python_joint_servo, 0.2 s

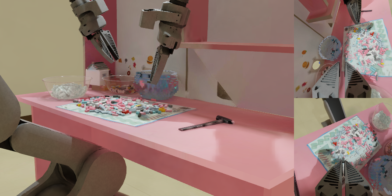R joints 20 -46 -126 -79 17 36 62, 493 -169 102, -13 27 -95, 52 84 17, 6. L joints -27 61 119 -127 -59 45 -15, 524 84 155, 35 -37 -86, -93 -16 -32, 19. Camera -276 -986 258, 66 73 -19, 74 -67 0
right.servo_j([0.348, -0.806, -2.195, -1.381, 0.299, 0.632, 1.090])
right.gripper.move(0.006)
left.servo_j([-0.465, 1.057, 2.071, -2.223, -1.037, 0.790, -0.254])
left.gripper.move(0.019)

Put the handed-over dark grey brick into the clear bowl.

right.servo_j([0.338, -0.832, -2.196, -1.400, 0.409, 0.544, 1.094])
right.gripper.move(0.005)
left.servo_j([-0.450, 1.086, 2.063, -2.223, -1.050, 0.725, -0.284])
